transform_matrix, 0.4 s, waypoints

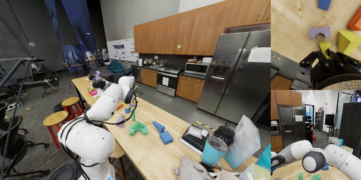R 742 260 34, -1 1 -100, -29 96 2, 25. Camera -103 -315 688, 77 47 -44, 50 -86 -5
matrix: -0.958 -0.288 -0.012 0.742 -0.288 0.957 0.015 0.260 0.007 0.017 -1.000 0.034; gripper: 0.025

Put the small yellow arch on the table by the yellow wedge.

matrix: -0.960 -0.278 -0.002 0.744 -0.278 0.960 -0.002 0.257 0.002 -0.001 -1.000 0.025; gripper: 0.053
